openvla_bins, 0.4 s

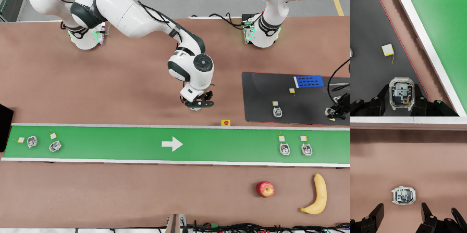R 106 -75 1064, 1 33 94, -100 2 1, 64. L 749 -18 999, 0 34 94, -48 82 -30, 42. Camera 1055, -2 -33 -94

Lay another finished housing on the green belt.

128 128 128 128 128 128 185 120 160 104 129 148 183 3
